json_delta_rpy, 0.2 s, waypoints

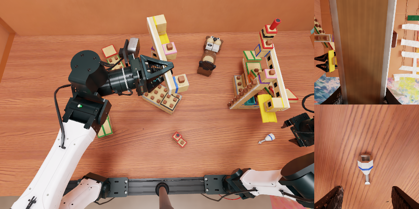R 179 -471 107, 2 4 -100, -94 -34 -4, 46. L 296 2 399, 23 -97 0, 0 0 100, 31. Camera 60 34 796, 34 -1 -94, -3 -100 0

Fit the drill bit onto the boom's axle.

{"right": {"position": {"x": 1.7, "y": 12.7, "z": -12.3}, "rotation": {"roll": 3.2, "pitch": 3.0, "yaw": 2.6}}, "left": {"position": {"x": 0.0, "y": 0.0, "z": -0.1}, "rotation": {"roll": 0.0, "pitch": 0.1, "yaw": 0.0}, "grip": 0.00}}
